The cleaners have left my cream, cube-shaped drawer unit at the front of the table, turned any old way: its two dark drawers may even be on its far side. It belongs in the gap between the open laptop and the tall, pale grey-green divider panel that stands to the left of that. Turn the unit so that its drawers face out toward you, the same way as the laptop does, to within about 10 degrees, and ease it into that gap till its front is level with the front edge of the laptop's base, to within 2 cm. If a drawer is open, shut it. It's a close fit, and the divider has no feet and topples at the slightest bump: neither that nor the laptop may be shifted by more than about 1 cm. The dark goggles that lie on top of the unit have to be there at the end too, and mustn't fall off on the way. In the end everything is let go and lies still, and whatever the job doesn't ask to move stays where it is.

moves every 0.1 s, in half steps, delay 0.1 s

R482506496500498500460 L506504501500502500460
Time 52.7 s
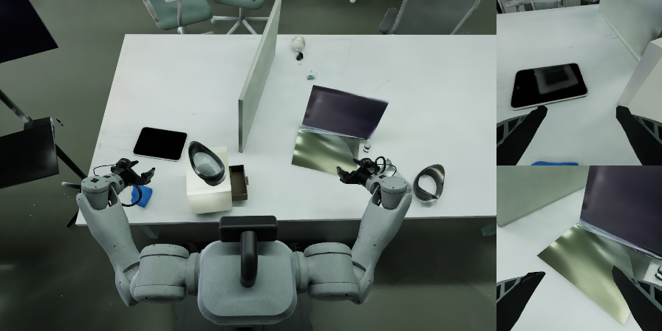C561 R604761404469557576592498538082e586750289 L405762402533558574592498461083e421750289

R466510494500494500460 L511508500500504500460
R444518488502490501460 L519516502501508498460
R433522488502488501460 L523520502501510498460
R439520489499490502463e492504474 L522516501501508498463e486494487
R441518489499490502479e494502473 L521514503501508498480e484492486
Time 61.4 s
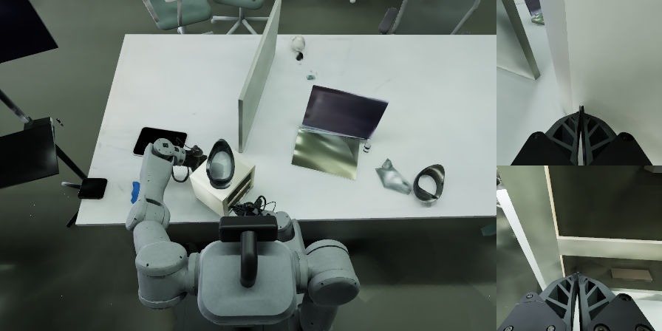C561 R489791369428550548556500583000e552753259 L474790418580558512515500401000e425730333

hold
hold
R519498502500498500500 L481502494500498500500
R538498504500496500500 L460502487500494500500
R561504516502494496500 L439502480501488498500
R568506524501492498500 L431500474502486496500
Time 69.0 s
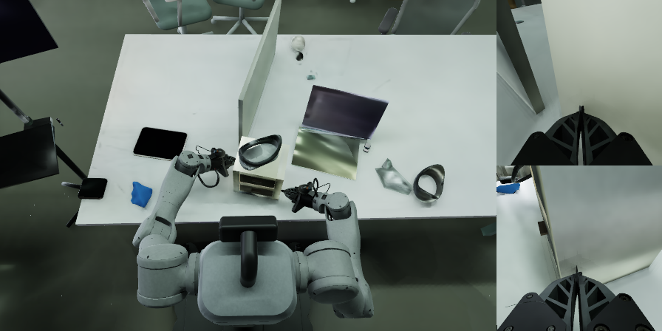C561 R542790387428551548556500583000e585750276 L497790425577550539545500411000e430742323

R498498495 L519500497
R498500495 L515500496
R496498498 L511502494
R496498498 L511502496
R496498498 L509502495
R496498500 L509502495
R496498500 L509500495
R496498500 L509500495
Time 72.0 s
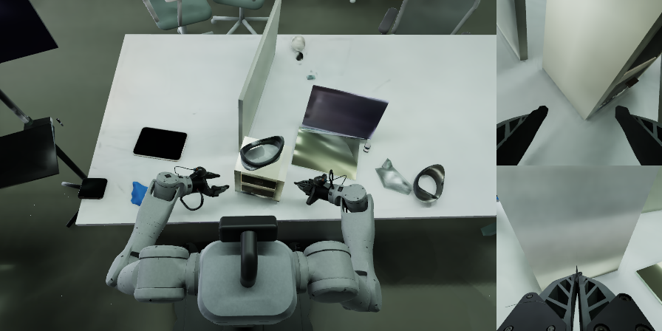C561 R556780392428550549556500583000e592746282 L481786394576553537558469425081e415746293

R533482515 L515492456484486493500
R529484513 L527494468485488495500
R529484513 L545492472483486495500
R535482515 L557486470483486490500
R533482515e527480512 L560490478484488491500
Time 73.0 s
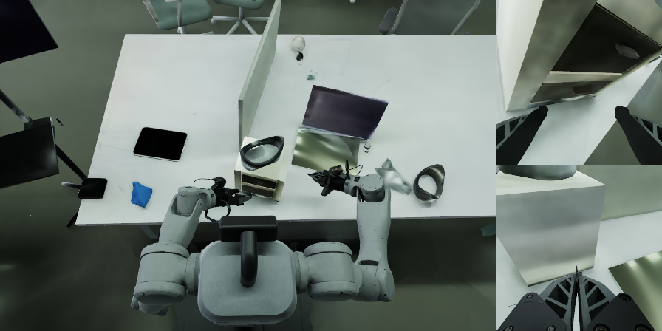C561 R569772398428550549556500583000e600741288 L505782381575555537565445448081e433754281

R516492507e520482504 L527498499495496498500
R514494504e522482501 L517498501
R513500501 L513498501497498501500
R510500502 L510500502
R507500503
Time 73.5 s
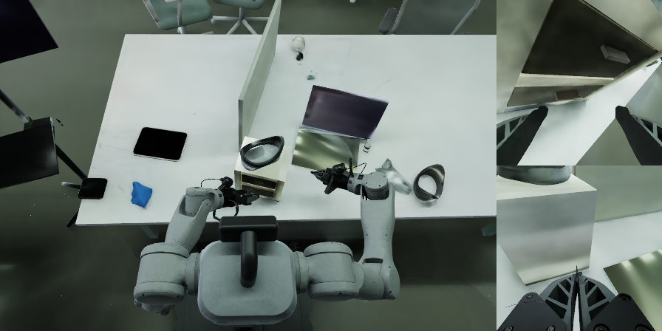C561 R571770399428550549556500583000e603738289 L512782380575555536565442451081e434755282

R507498503 L501500503498498499500
R508498501 L503500503e480494511
R508496501e515484500 L505502502497496501500e475494513
R507496503e517484501 L501504503
R509502500
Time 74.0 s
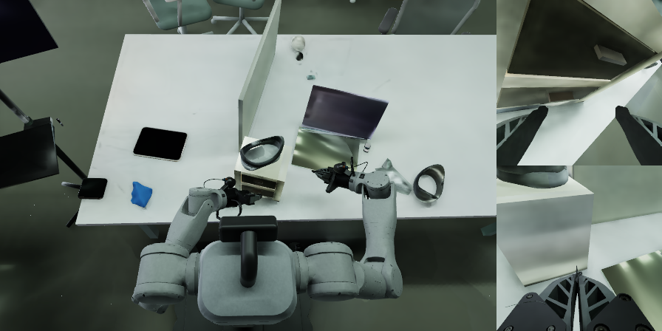C561 R572769399428549549556500583000e604737289 L514782380575555537566441453081e432754283

R504502500 L496500505
R504502500 L494502504e485496509
R504502502 L494502504e483494508
R504502502 L491504505
R504500500 L491502505
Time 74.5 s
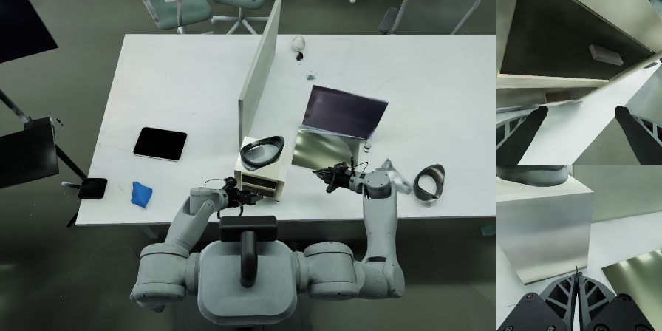C561 R573770399428550549556500583000e605736289 L515781380575555537566441453081e431754284

L492502503
L495504502
L497502501
hold
hold
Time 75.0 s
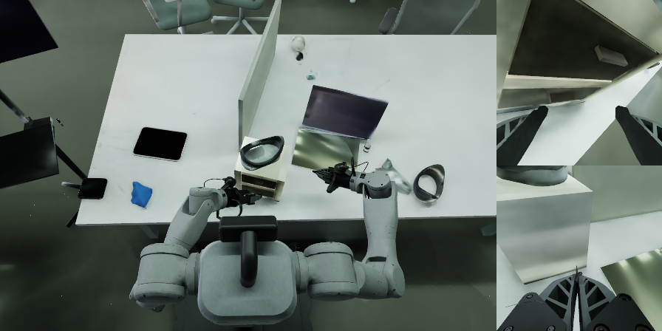C561 R573769399428550549556500583000e605736289 L514782380575555537567442453081e431754284

hold
hold
hold
L503500508500486500500
L507500514500472500500
L515500511499466497500
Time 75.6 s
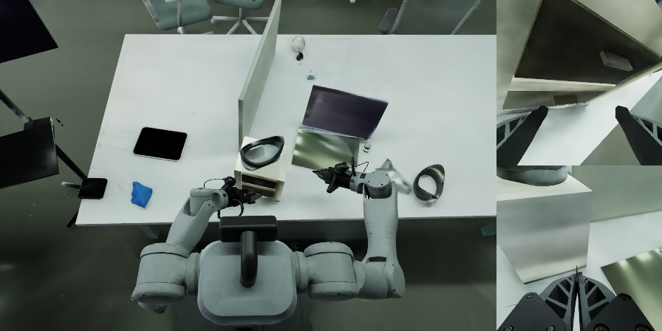C561 R573769399428550549556500583000e605736289 L514782382570556544571442460081e435755282

L514502513499464497500e543506462
L513502515499468497500e529504478
L516502514498474499500
L514500517499484497500
L512500518499494497500
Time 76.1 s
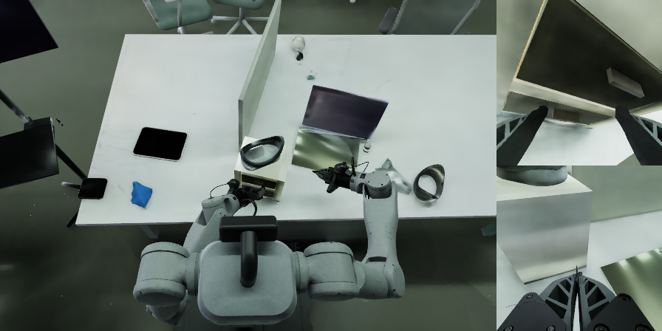C561 R573769399428550549556500583000e605736289 L517782387557555561578441480081e445757276

L503502523
L503500528e490502533
L505498537e490502543
L506498546
L508496552
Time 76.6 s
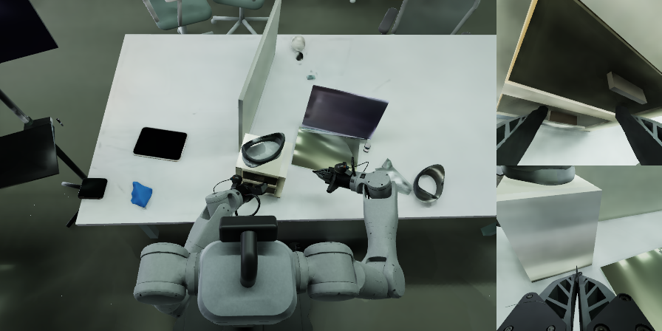C561 R573769399428550549556500583000e605736289 L519782394557555561578441481081e447757283

L512496553
L511496555
L511494555e504496556
L511492555e501492557
L511494555
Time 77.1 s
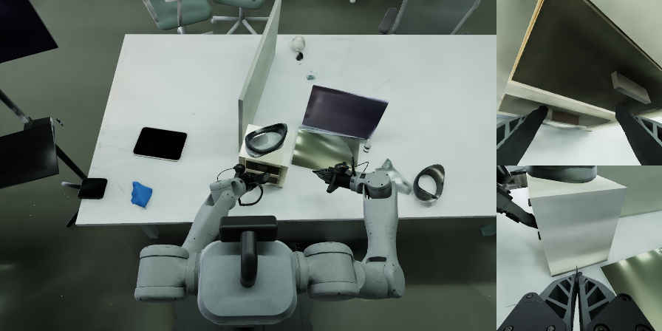C561 R573769399428550549556500583000e605736289 L522783406557556561578441481081e449757295

L511494555
L513494556
L513494554
L513492554
L512492553
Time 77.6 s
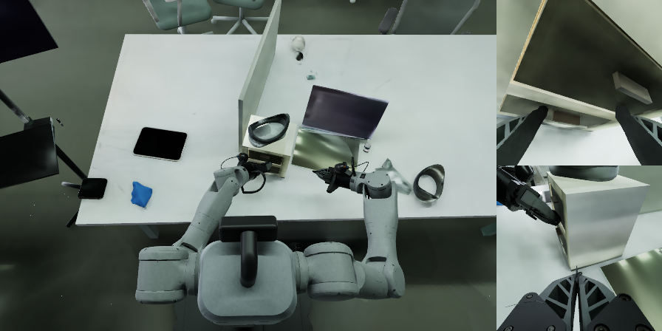C561 R573769399428550549556500583000e605736289 L525783419557555561578441481081e452754307

L511494555
L510494552
L508494545
L508494536
L507494529
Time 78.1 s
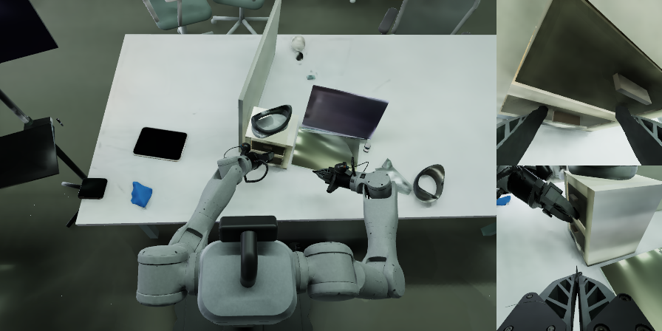C561 R573769399428550549556500583000e605736289 L527783430557555561578441481081e455750317

L505496524e498486525
L504496521e497488523
L502496516
L501496513
L502498514
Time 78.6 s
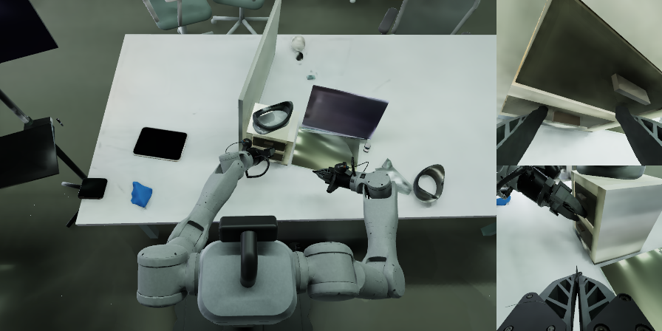C561 R573769399428550549556500583000e605736289 L528782434557555561578441481081e456747322

L504498515
L504496515
L504496511
L502496505
L501496503
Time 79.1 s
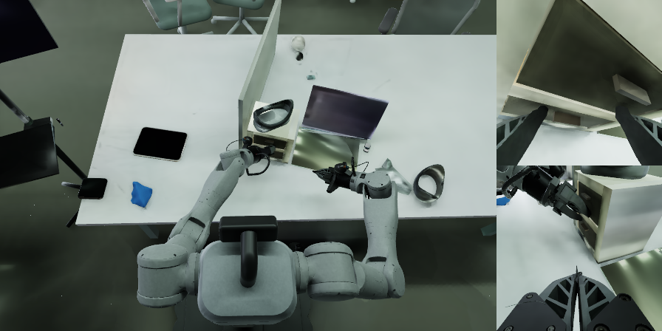C561 R573769399428550549556500583000e605736289 L529782436557555561578441481081e456746324

hold
hold
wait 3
L495496482
L490494463
L478500442
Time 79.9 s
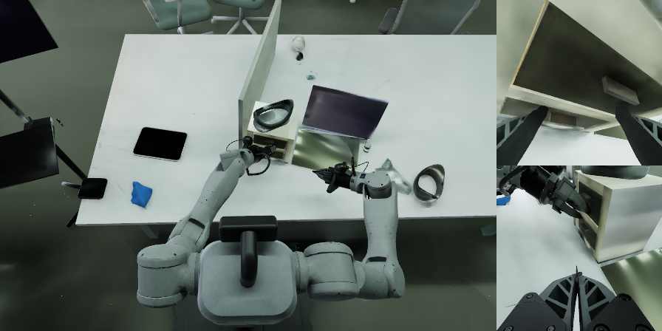C561 R573769399428550549556500583000e605736289 L528780434557554562578441480081e455748321

L473498433
L468488433
L468484438
L470488450
L476492456
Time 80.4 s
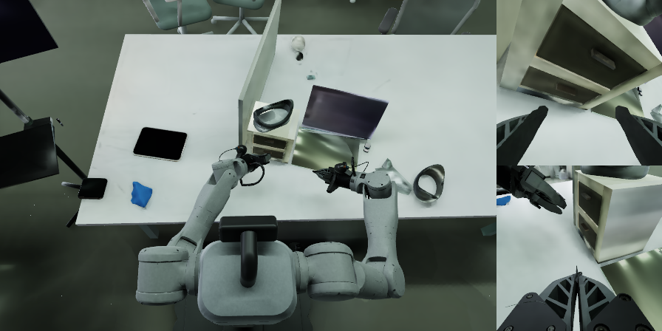C561 R573769399428550549556500583000e605736289 L521774420556554562578441480081e450753309

L479494462e467504477
L483494469e465500485
L485498476
L490500478
L494504484
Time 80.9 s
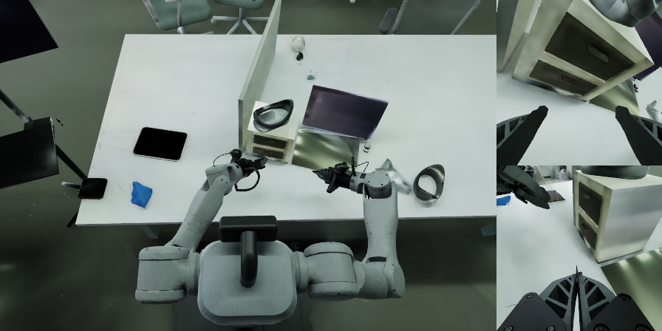C561 R573769399428550549556500583000e605736289 L517771413556554562578441480081e444754304

L493504486e474496499
L494502484e469494502
L491502485
L493500486
L496502485
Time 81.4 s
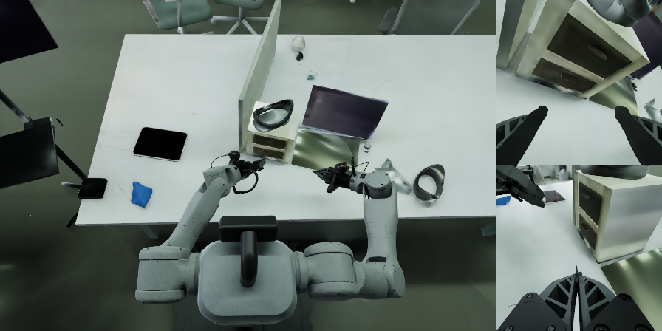C561 R573769399428550549556500583000e605736289 L516770411556554562578441480081e440754303

L496504489e483496499
L499508493e484496502
L497508497
L500506496
L500506496
